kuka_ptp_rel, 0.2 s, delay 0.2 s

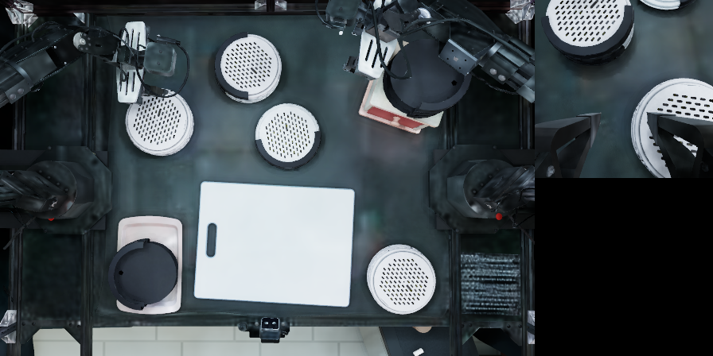R joints -47 0 15 10 58 -31, 275 -165 158, 10 31 -95, -95 30 0, 60. L joints 56 -6 35 -28 49 79, 239 221 100, -2 -43 -90, -99 11 -3, 49. Camera 2 -5 867, 3 1 -100, 0 -100 -1

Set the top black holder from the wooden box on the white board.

R: PTP_REL {A1 -1.64, A2 -2.02, A3 -0.38, A4 -0.46, A5 3.05, A6 0.88}
R: GRIP(60.9)
L: PTP_REL {A1 1.23, A2 -2.12, A3 1.20, A4 0.69, A5 1.49, A6 0.86}
L: GRIP(49.9)
